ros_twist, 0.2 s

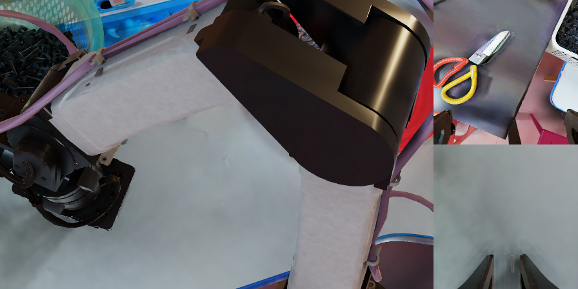R 283 -200 14, 17 -36 -92, -92 -38 -2, 20. L 270 271 312, 47 0 -88, 1 -100 1, 90. Camera -16 97 765, 27 -49 -83, -74 -66 15

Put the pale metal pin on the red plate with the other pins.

right_twist: {linear: {x: 0.000, y: 0.000, z: 0.000}, angular: {x: -0.02, y: 0.03, z: 0.03}}
right_gripper: {position: 0.021}
left_twist: {linear: {x: 0.000, y: 0.000, z: 0.000}, angular: {x: 0.00, y: 0.00, z: 0.00}}
left_gripper: {position: 0.090}
